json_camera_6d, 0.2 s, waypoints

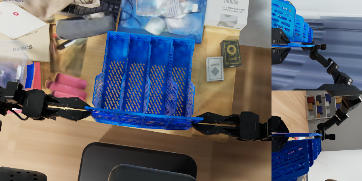R 178 96 855, -99 -6 12, 9 -96 26, 7. L -139 57 824, 99 11 2, -10 96 -26, 7. Camera 1070, 0 -18 -98
{"right": {"position": [0.178, 0.096, 0.855], "rotation": [-0.095, -0.264, -0.960, 0.092, -0.963, 0.255], "gripper": 0.007}, "left": {"position": [-0.139, 0.057, 0.824], "rotation": [0.046, -0.253, -0.966, -0.101, 0.961, -0.256], "gripper": 0.007}}

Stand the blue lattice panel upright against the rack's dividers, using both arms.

{"right": {"position": [0.179, 0.098, 0.873], "rotation": [-0.092, -0.265, -0.960, 0.093, -0.962, 0.257], "gripper": 0.000}, "left": {"position": [-0.138, 0.058, 0.842], "rotation": [0.045, -0.254, -0.966, -0.099, 0.961, -0.258], "gripper": 0.000}}
